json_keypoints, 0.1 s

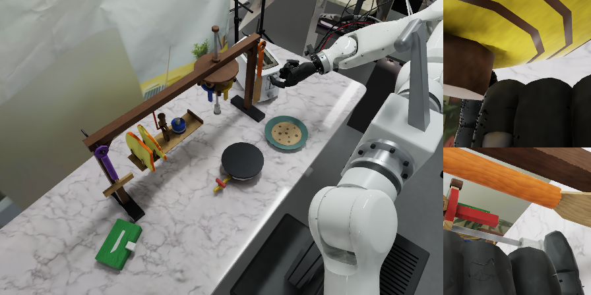R 454 -318 248, 79 -8 -61, -13 -99 -3, 38, tips 12 -129 211, 27 -165 199, 12 -122 113, 25 -126 115, 25 -115 98. L 305 622 65, 59 -39 -71, 56 83 0, 33, tips -17 144 192, -6 179 196, -8 130 109, -4 126 98, 9 126 85. Camera 41 551 1052, 36 -46 -81, -79 -61 0
{"right": {"points": [359.5, -308.3, 320.9, 458.1, -289.4, 249.1, 450.6, -347.2, 247.2], "thumb": [11.6, -129.2, 211.0], "index": [26.7, -164.8, 199.3], "middle": [12.5, -121.6, 112.7], "ring": [25.3, -125.8, 114.8], "little": [25.1, -114.8, 97.8]}, "left": {"points": [234.8, 668.9, 149.7, 320.3, 643.9, 65.0, 290.6, 599.7, 64.8], "thumb": [-16.7, 144.3, 192.3], "index": [-6.1, 179.3, 196.3], "middle": [-8.5, 130.1, 109.1], "ring": [-3.9, 126.2, 97.6], "little": [8.6, 125.8, 85.2]}}

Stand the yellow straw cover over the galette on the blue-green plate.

{"right": {"points": [360.6, -343.7, 319.8, 459.2, -323.5, 247.7, 451.2, -384.6, 245.9], "thumb": [11.9, -129.4, 210.9], "index": [26.8, -164.5, 199.2], "middle": [12.3, -121.7, 112.6], "ring": [25.2, -125.8, 114.7]}, "left": {"points": [234.8, 668.9, 149.7, 311.0, 630.1, 64.9, 299.9, 613.5, 64.9], "thumb": [-16.8, 144.3, 192.3], "middle": [-8.5, 130.1, 109.0]}}
